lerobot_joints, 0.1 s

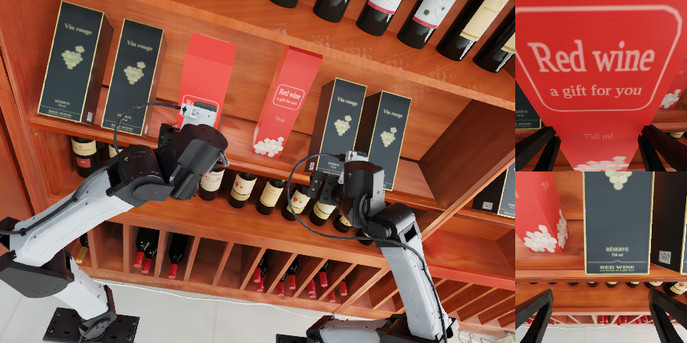R joints 39 67 101 -66 34 19, 268 -202 801, 90 1 -43, 1 -100 1, 97. L joints -63 74 113 -61 -61 -19, 241 149 877, 98 -1 -19, -1 -100 -1, 77. Camera -303 130 1324, 71 -18 -68, 2 -96 27
{"right_j1.pos": 39.1, "right_j2.pos": 67.3, "right_j3.pos": 101.3, "right_j4.pos": -65.6, "right_j5.pos": 34.3, "right_j6.pos": 18.9, "right_grip.pos": 99, "left_j1.pos": -63.3, "left_j2.pos": 73.7, "left_j3.pos": 112.7, "left_j4.pos": -61.4, "left_j5.pos": -60.8, "left_j6.pos": -19.3, "left_grip.pos": 79}

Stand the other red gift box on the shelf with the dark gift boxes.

{"right_j1.pos": 39.1, "right_j2.pos": 67.3, "right_j3.pos": 101.3, "right_j4.pos": -65.6, "right_j5.pos": 34.3, "right_j6.pos": 18.9, "right_grip.pos": 100, "left_j1.pos": -56.2, "left_j2.pos": 74.7, "left_j3.pos": 111.5, "left_j4.pos": -55.2, "left_j5.pos": -54.5, "left_j6.pos": -14.7, "left_grip.pos": 38}
